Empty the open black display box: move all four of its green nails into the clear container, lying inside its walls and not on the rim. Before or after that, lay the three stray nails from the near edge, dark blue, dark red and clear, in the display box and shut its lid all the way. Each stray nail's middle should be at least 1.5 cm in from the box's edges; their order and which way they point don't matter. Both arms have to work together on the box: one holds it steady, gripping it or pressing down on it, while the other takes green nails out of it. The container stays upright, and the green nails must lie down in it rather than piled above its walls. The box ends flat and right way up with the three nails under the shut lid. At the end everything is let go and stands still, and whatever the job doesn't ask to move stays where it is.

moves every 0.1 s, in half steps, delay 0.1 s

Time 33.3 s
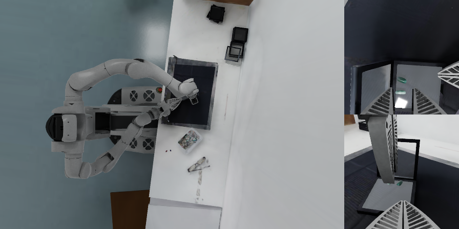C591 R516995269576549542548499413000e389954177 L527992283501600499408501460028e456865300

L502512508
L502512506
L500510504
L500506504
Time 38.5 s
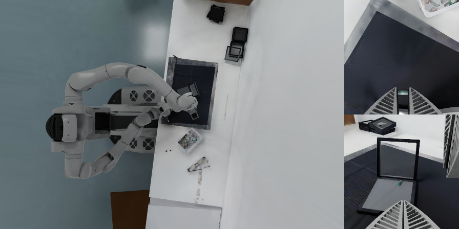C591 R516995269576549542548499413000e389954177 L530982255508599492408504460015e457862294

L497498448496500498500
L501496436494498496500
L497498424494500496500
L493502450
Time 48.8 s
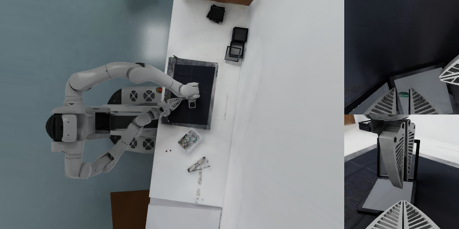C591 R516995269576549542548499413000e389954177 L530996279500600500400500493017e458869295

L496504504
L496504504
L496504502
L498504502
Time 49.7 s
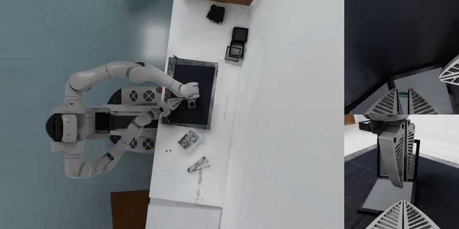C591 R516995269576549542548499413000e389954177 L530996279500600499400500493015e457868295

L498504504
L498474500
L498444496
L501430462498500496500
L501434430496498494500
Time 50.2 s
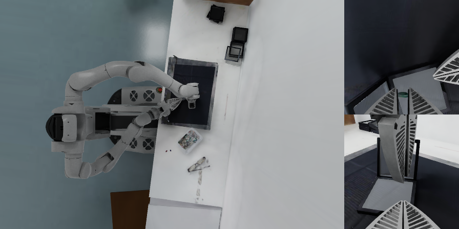C591 R516995269576549542548499413000e389954177 L529990277500600499400500493015e457865296

L500460420494500494500
L501482426494500492500
L499494428496500494500
L497496456
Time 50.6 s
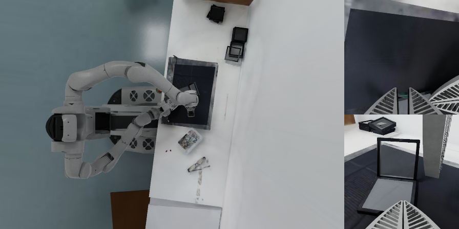C591 R516995269576549542548499413000e389954177 L529983262504600495400504493015e456860295

L497498452498500496500
L499498440496498494500
L495498426494500494500
L495500456
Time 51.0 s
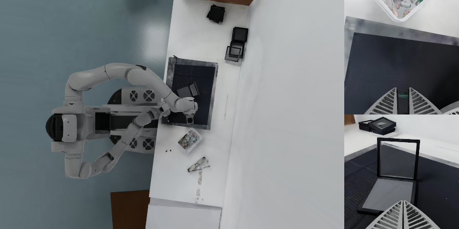C591 R516995269576549542548499413000e389954177 L530982250508599492401508493015e457859292

L493502456498500498500
L495498440496500496500
L495498424496500494500e504518480
L495502454e502516490
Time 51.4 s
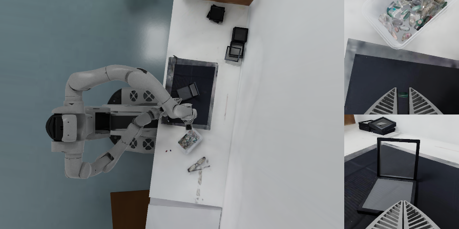C591 R516995269576549542548499413000e389954177 L530981238512599489401511493015e457860289

L491508460498500498500
L497502444496500496500
L495498426496502496500
L495502454
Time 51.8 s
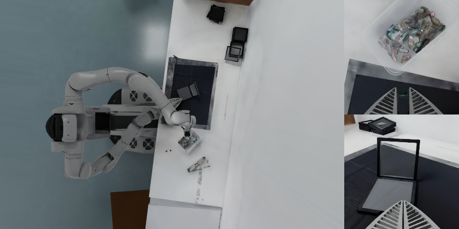C591 R516995269576549542548499413000e389954177 L529981227514598486401513493015e457862285

L495500454496500496500
L499498440496498494500
L493500428496500496500
L493502454
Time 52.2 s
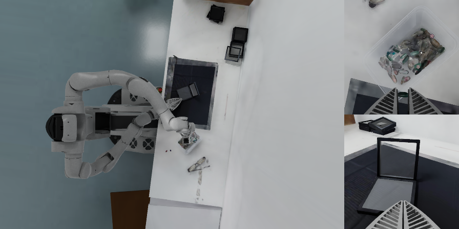C591 R516995269576549542548499413000e389954177 L529980216518597483402517493015e457864280

L495510454496500498500e500522480
L499514442496500494500e497530472
L493522438496500496500
L493516460
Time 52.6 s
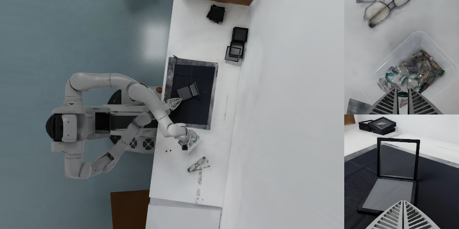C591 R516995269576549542548499413000e389954177 L529981205520596480402519493015e456867274

L498524480
L500532488500502498500
L500536490
L500530494
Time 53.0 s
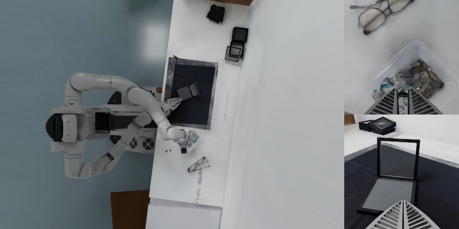C591 R516995269576549542548499413000e389954177 L528986200521596479402520493015e456871270

L500524494
L500520496
L500516496
L502514498
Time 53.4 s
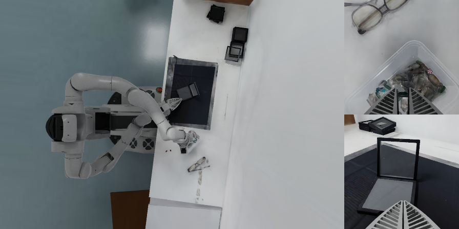C591 R516995269576549542548499413000e389954177 L528990199521596479402520493015e455874268

L502514498e500514502
L502514498e500514504
L494518498
L496512500
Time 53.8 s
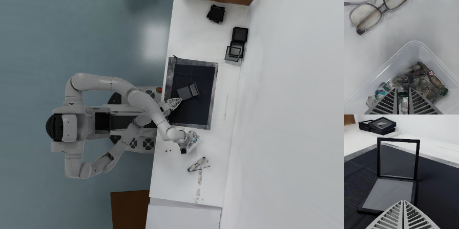C591 R516995269576549542548499413000e389954177 L528992198521595479402520493015e455876267

hold
hold
hold
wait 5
R498498498 L500498500500500498509
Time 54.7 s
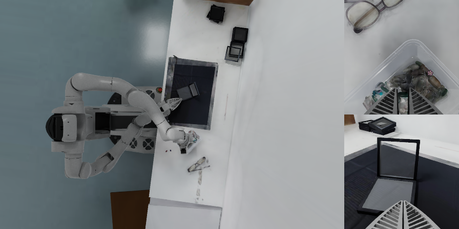C591 R516995269576549542548499413000e389954177 L528993198521596479402520493015e455877267

R498494498 L500498500500500498509
R500488498 L498500504500498500506
R502484498 L500498504
R488474476502492508520 L498470502
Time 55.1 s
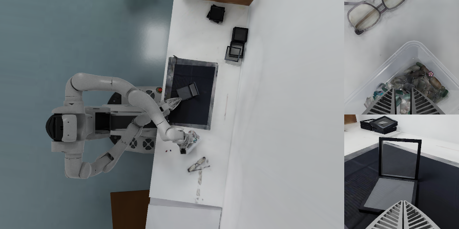C591 R515994270576550542549499413000e390954176 L528993198522595479402521493022e455876268

R471466457502484514520 L498442500
R481474460500490508516 L504450502
R477478464498490510500 L504452520498498500478
R467474461500486516500 L499446534496498502478
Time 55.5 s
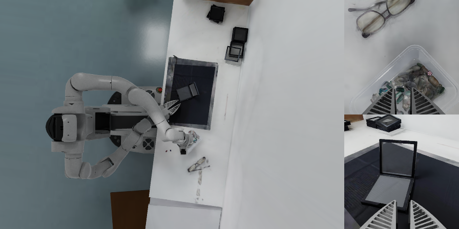C591 R511990263568555548555504417018e391953170 L528985199521595479402520493014e456872271

R471468455498484514500 L501440542496496500495
R471470457498484512500 L501462558494496500500
R471468455498484512500 L501482574492494502500
R471468453498484512500 L502492584492492502500
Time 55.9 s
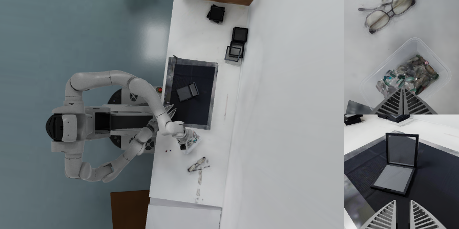C591 R503986255556562555563510423018e396951163 L527977207521595475402519490000e457868284

R475472448494486512500e549472447 L500496582492492502500
R479474442492488514500e557466449 L498500582492492502500
R493472430488490512500 L498500582492492502500
R499480430486492512500 L497498578492494502500e478520588
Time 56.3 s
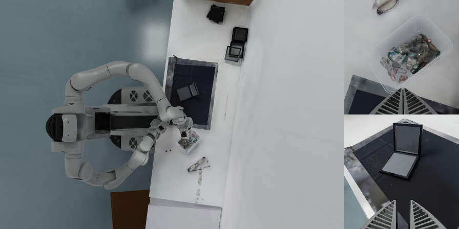C591 R496982246542570558570516430018e405946154 L526976223520594471403516484000e456869303

R507486428482496510500 L497498576490494502500e474520585
R513488422480500508500 L491506578492494502500
R521488422480502508500e559428441 L493502578492494502500
R523490424480504508500e555428451 L497496576490494502500
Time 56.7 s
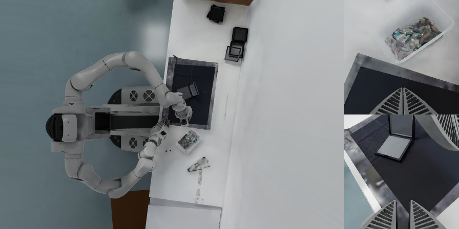C591 R492981234531580552571516431018e416936144 L525976237520592467403514480000e451871318

R531486425480506506500 L495496576490492502500
R529486431480506506500 L495498576490492500500
R523490434480504508500 L495498576490494500500e453516563
R525488432480504506500e541430473 L495498576490494500500e453516557
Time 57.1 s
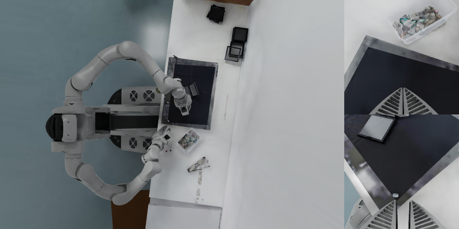C591 R493982221525588539568513428018e425924137 L525975252521590462404511474000e444872331

R527484431482506506500 L491506578492494502500
R527480433482508508500 L491502578492494502500
R523486436482506508500 L497496578490492500500
R527482435482504506500 L499498578490492500500
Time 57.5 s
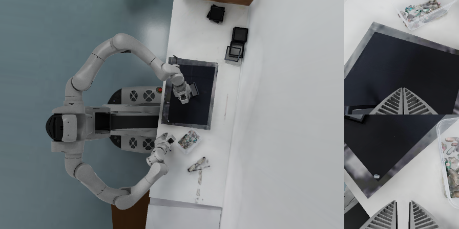C591 R494984208517595526565509425018e432912134 L524976267521588457405508470000e435874340

R523482440484504508500 L495498578492492500500
R523480442484506508500 L495496576492492500500
R523478444484506508500 L497496576490492500500e459510529
R521480448484506510500e534414507 L497498578490492500500e460512525
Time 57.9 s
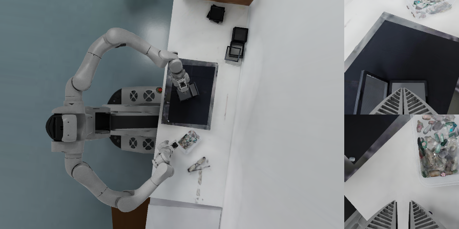C591 R495985194509599513562505422018e438900133 L523975281523585453407506464000e427874347

R525478448486506510500 L490510580492492500500
R533496461488504504500 L494506580492492500500
R525520472490502502500 L495498572492494500500
R508536480494500504500 L497496562492494498500
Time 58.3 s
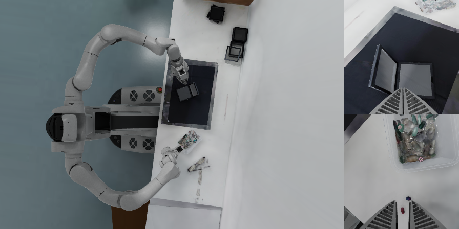C591 R497986184502600503559502419018e443888135 L522975297525582449409503460000e421875351

R506530486496500504500 L499496546494494498500
R502516496 L499498538
R500504502e506476502 L501496530496498500500
Re504466496 L500496526
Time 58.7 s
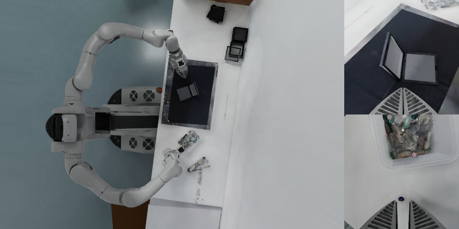C591 R497992180498600500558501419018e444889138 L521975306527580447410501457000e418875352

R516486510 L500498520496498498500
R516486512 L500498514
R506494508 L500498512
Re504466500 L500496510498498500500
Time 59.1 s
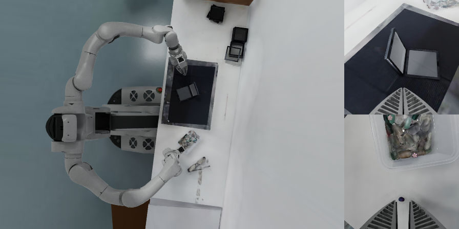C591 R498991181499600501558501419018e445885137 L521975310528579446410501456000e418875352

Re504458500 L500496510
R516484510 L502496510
R504494504 L502496508
R496504496 L502496504e494508502
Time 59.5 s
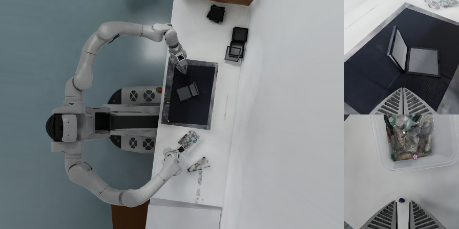C591 R499991181500600501559501419018e445881137 L521975312528579445411500455000e418876352

R496504496e502470500 Le494508502
Re502472502 L492512498
R510492506 L496508500
hold
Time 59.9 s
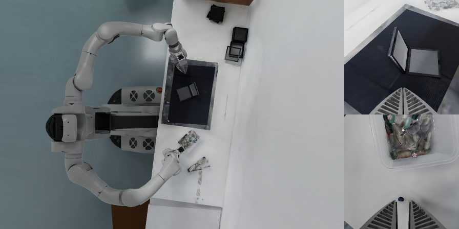C591 R498991181500600501559501419018e446878137 L521975312528579445411500455000e417877352

R494504496 L502496500
R496504496
hold
hold
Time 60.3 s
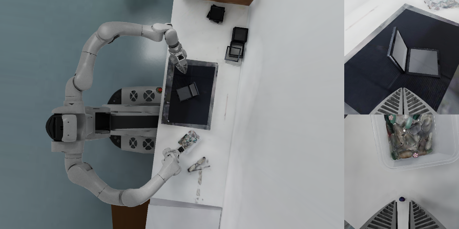C591 R498991181499600501559501419018e446878137 L521975312528579445411500455000e417877352

hold
hold
hold
R500512500498506498500
R500522500498510498500
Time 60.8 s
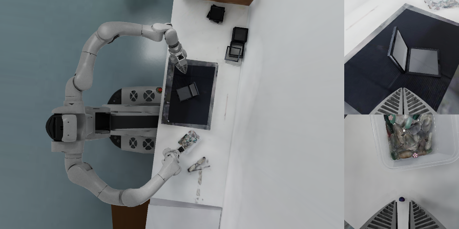C591 R498991181500600501558501418018e446878138 L521975312528579445411500455000e417877353

R498520500500508500500
R496520500500508500500
R496520500500510500500e502490504
R496518498498508500500e502486504
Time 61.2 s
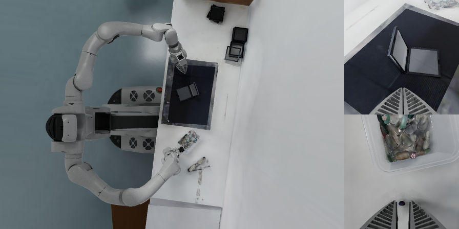C591 R498995181500600500552500415018e446879137 L521975312528579445411500455000e417877353

R506504506
R506506504
R500508498
R498508498
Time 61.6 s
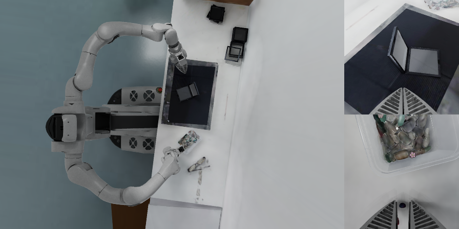C591 R498997182501600500550500414018e446877138 L521975312528579445411500455000e417877353

R498508498
R498508496e502490502
R498508496e502488502
R504500502
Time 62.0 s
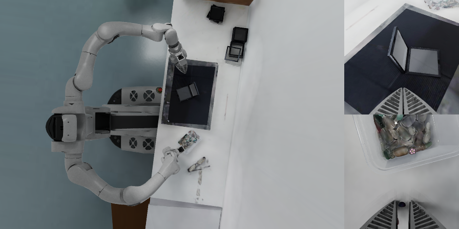C591 R498999181500600500550500414018e446877138 L521975312528579445411500455000e417877353

R500502504
R498504502
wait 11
R500502500
R500504500
hold
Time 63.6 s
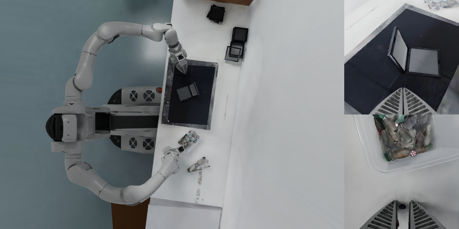C591 R498999181500600500550500414018e446877139 L521975312528579445411500455000e417877353

hold
hold
hold
R500502500502500500495
R500500500502500502495
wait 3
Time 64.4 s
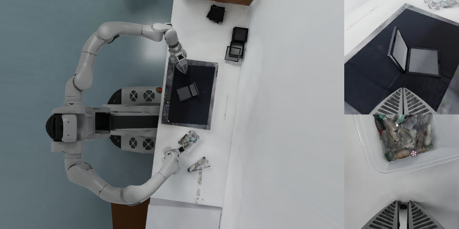C591 R498999182499600501550501413013e446877139 L521975312528579445411500455000e417877353

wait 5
R502500496500498500494
R502500496500498500494
R500500500
hold
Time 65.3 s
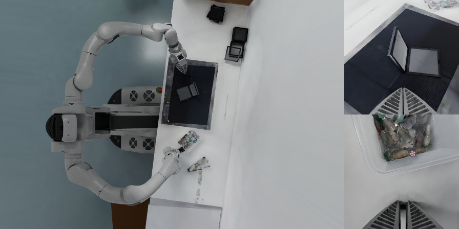C591 R498999181500600501551501414009e446877139 L521975312528579445411500455000e417877353

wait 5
R498468502
R500436502
R510408524502500496500
R519398548504498492500
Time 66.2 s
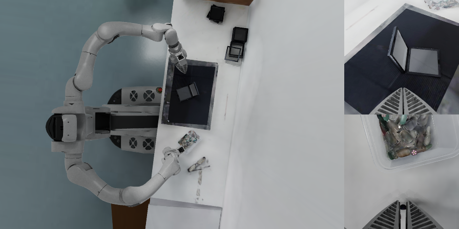C591 R497992183499600501551502414009e446873139 L521975312528579445411500455000e417877353

R523428564504496488500
R523460570504494488500
R521480576506494490500
R515486552504498492500
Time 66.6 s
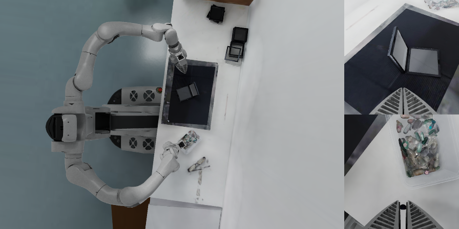C591 R501981194505600504553501415009e447867141 L521975312528579445411500455000e417877353

R513494550504498492500
R517496564506496492500
R517498578506496490500
R509500552504498494500
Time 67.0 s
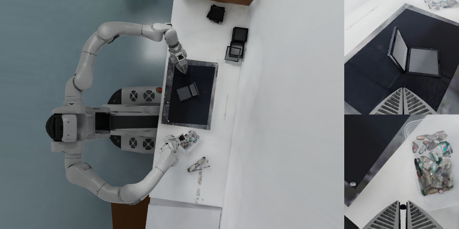C591 R504980206511599508554501416009e449867144 L521975312528579445411500455000e417877353

R509500554504496494500e508518516
R515500566506496492500e510524522
R515504574506496492500
R511504548504498494500
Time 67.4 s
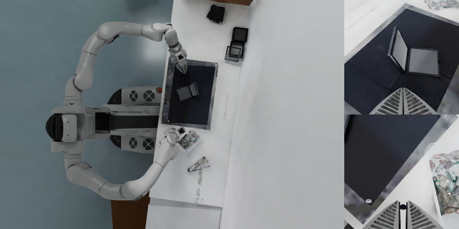C591 R507980218515598512556501417009e451869148 L521975312528579445411500455000e417877353

R515500550504496492500
R517500562504496490500
R517500576506496490500
R513500552504498494500e506526524
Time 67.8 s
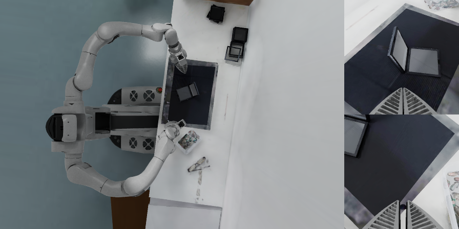C591 R509981230520597515558501418009e452872153 L521975312528579445411500455000e417877353

R515500552504496494500e506528524
R513506558504496494500
R513506572506496492500
R511500554504496492500
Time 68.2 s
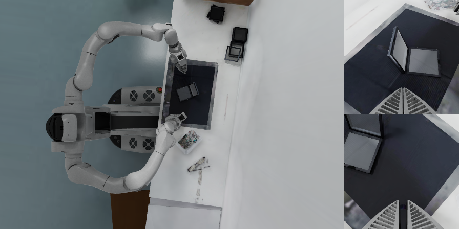C591 R513981241524595519560501420009e454876159 L521975312528579445411500455000e417877353

R511500552504496492500
R517498564506496492500
R517500576508496492500e503534540
R511500554506498494500e501530528
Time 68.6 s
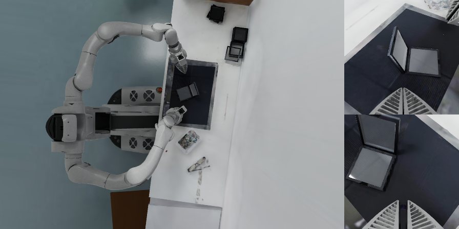C591 R516981253529593523562500421009e455879165 L521975312528579445411500455000e417877353

R507506548504498494500
R515502562504498492500
R517498578506496492500
R511500556506496494500
